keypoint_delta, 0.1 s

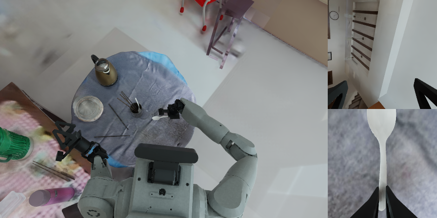R 62 1344 437, -29 96 -4, -13 0 99, 9. L -409 784 203, -62 -66 43, 39 -73 -56, 89. Camera 1403, 2 94 34, 100 -2 0

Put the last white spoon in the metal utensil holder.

R478465501516506524514503505 L500500500500500500500500500
